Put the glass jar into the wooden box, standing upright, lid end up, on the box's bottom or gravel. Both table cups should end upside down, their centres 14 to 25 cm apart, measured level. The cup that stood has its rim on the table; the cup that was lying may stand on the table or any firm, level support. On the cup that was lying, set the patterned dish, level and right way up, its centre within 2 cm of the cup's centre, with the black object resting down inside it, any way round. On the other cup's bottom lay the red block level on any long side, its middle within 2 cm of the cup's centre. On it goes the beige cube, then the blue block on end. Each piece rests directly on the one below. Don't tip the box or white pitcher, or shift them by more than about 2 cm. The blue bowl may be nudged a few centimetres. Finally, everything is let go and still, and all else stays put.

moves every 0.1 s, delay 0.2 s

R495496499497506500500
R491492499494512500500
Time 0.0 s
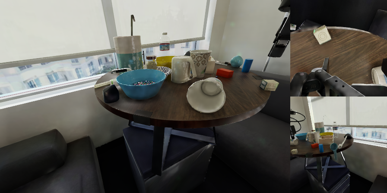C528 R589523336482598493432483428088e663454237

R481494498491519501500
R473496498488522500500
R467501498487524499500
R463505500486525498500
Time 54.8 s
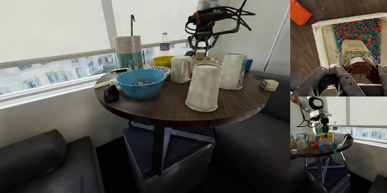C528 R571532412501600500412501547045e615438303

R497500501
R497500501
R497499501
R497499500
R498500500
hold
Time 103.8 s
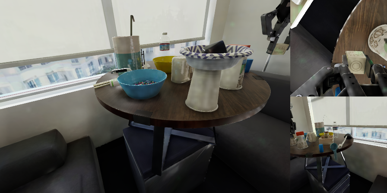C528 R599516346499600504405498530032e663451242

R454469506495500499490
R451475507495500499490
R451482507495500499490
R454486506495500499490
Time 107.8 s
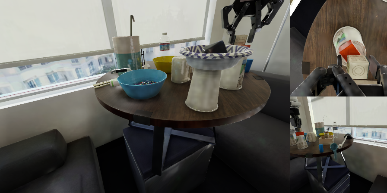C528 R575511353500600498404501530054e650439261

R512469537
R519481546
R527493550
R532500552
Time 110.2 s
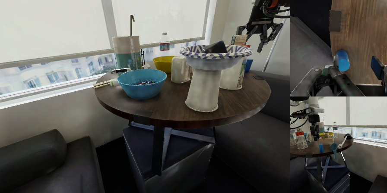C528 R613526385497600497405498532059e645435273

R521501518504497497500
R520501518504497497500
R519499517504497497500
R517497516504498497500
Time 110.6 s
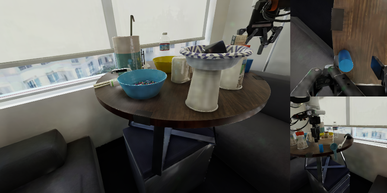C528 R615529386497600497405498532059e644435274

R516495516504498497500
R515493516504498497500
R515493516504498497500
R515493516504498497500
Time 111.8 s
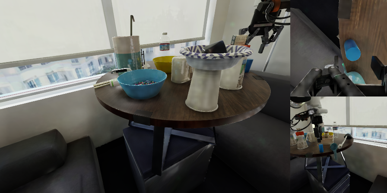C528 R619528390500600501405500530059e644435275

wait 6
R499512499
R498524499
R498531499
R499536500
R500531501
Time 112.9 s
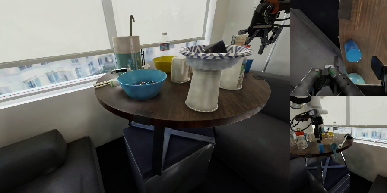C528 R619530390500600500404500529059e643435275

R500524501
R500517501
R499512501
R499509501
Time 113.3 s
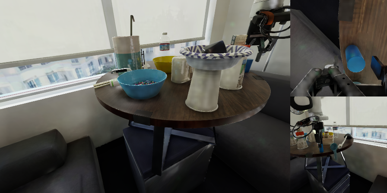C528 R619538390501600499404501530059e641435278

R499508500
R499507500
R499507500
R500507500501501502460
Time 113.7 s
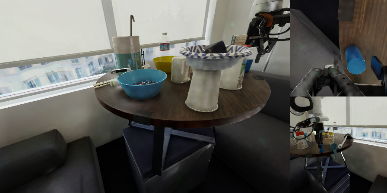C528 R619539390501600499404501530059e641435279

R500507501501501502460
R499506500500500501460
R498504500500500501460
R497502500500500501464
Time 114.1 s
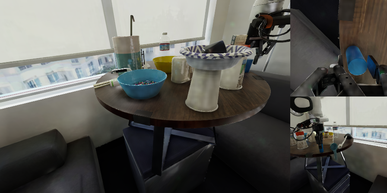C528 R619540390501600500405501530037e641435279

R498501500500500501471
R497490499500500501471
R497479498500500501471
R491467495
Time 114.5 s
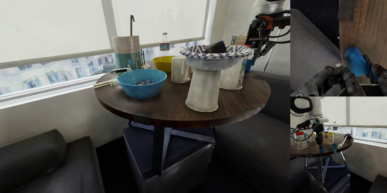C528 R619541390500600500405500530030e641435279

R486455490
R481449484
R477447480
R475449477
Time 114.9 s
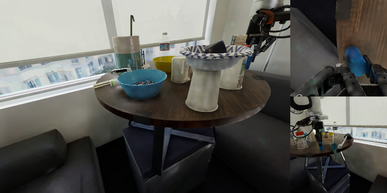C528 R617535390500600501404500528030e643435277

R474452475498503500490
R473454474498503500490
R473455473498503500490
R473456473499503500490
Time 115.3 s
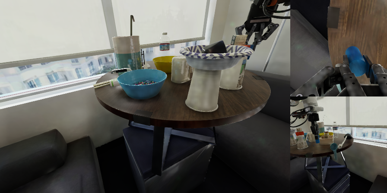C528 R609521385499600501404499528030e645436271

R473457472499503500490
R472458471499503499490
R472459470498503499490
R472460469498503499490
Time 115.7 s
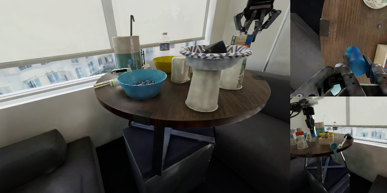C528 R601513380499600501404499528030e647437267

R472461469498503499490
R472462468499503499490
R471463467499503499490
R471465466499503499490
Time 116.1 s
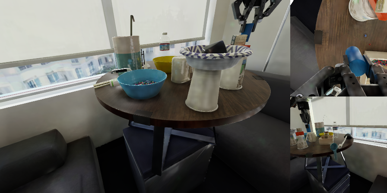C528 R592503373499600501404499528030e648437265

R471467464499503499490
R472472464499503499490
R475477466498503499490
R480482470498503499490
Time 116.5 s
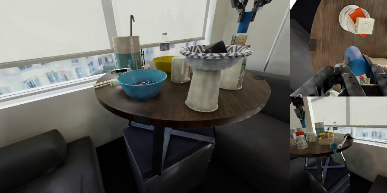C528 R582496365499600501404498528030e648438263

R486491476498503499490
R491499480498503499490
R495503483499503499490
R497506484499503498490
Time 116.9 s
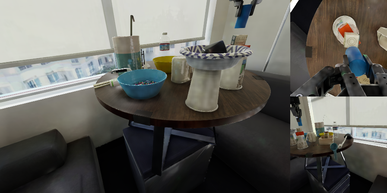C528 R576493359498600501404498528030e648438263

R498506485499503499490e499502491
R498506488
R499506490
R501507493
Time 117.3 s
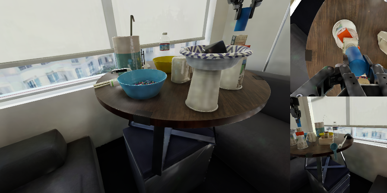C528 R574495356500600499404500528030e648438262

R501505494501503500490
R502503494501503500490
R502500494501503500490
R502499494501503500490
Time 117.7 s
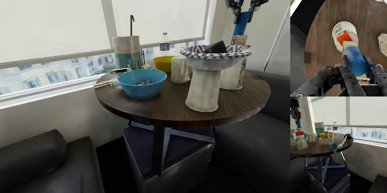C528 R574497356500600499404500527030e648438262

R502499494501503500490
R502499494501503500490
R502499494
R501499496
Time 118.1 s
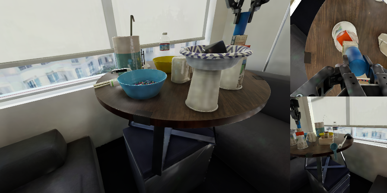C528 R574497355500600500404500528030e648438261

R501499498
hold
hold
hold
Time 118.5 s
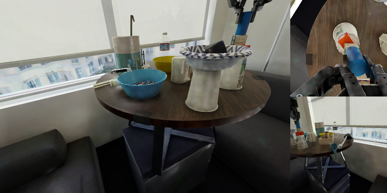C528 R574497354500600500405500530030e648438260

hold
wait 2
R499499501499500500529
R499499501499500500529
R499489501499500500529
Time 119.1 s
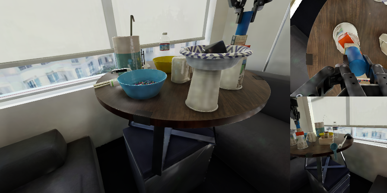C528 R574497354500600500405500530030e648438260

R500480501500500500521
R501470499499500499512
R503464496
R508464488
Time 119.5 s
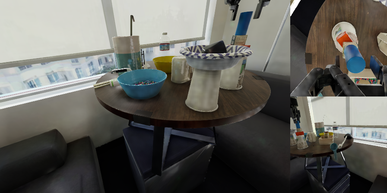C528 R574495354499600501405498530057e648438260

R511467483
R512475481
R511482482
R510488484
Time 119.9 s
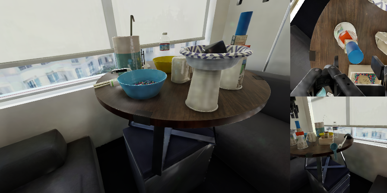C528 R576485352499600501405499530059e649439259

R509491486
R509492488
R508493488
R508493488
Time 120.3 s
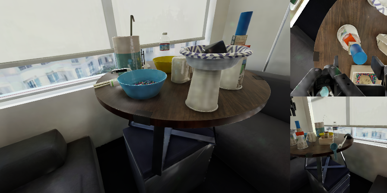C528 R578482349499600501405499530059e650440257

R506494490
R505496492
R504497493
R503498494
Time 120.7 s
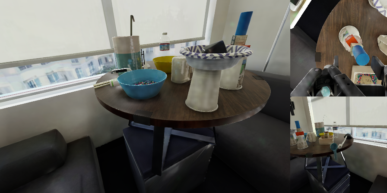C528 R579481348499600501405499530059e651440256

R503498494
R503498494
R503497495
R502497497
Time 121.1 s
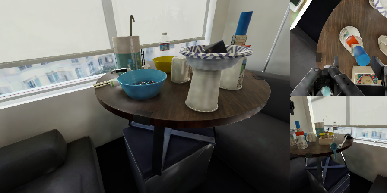C528 R579481347500600500405500530059e651440256

R501498499
hold
hold
hold
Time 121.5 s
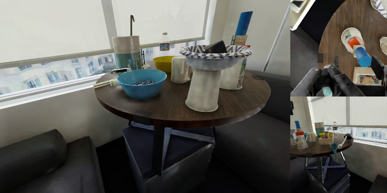C528 R580480346500600499405500530059e651440256

hold
hold
hold
hold
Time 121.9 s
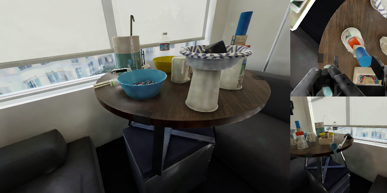C528 R580480346500600499405500530059e651440256

hold
hold
hold
hold
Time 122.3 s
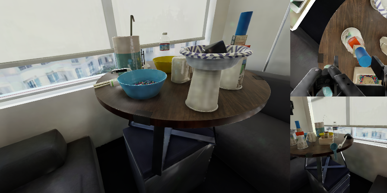C528 R580480346500600499405500530059e651440256

hold
hold
hold
hold
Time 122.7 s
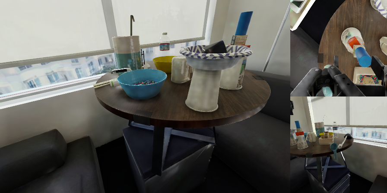C528 R580480346500600499405500530059e651440256

done
